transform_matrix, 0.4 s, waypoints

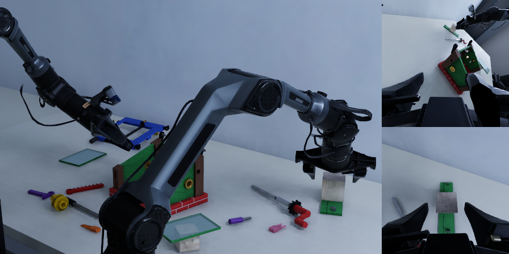R 580 -346 68, 58 28 -76, 43 -90 -1, 84. L 391 116 92, 27 -81 -51, -70 -53 47, 100. Camera -577 -894 577, 73 61 -31, 64 -77 0
right matrix: 0.688 0.431 0.584 0.580 0.325 -0.902 0.283 -0.346 0.649 -0.006 -0.761 0.068; gripper: 0.084
left matrix: 0.657 -0.704 0.272 0.391 -0.234 -0.533 -0.813 0.116 0.717 0.470 -0.515 0.092; gripper: 0.100

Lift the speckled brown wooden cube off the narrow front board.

right matrix: 0.692 0.420 0.587 0.588 0.319 -0.907 0.274 -0.343 0.647 -0.002 -0.762 0.054
left matrix: 0.655 -0.705 0.271 0.390 -0.237 -0.532 -0.813 0.117 0.717 0.468 -0.516 0.093
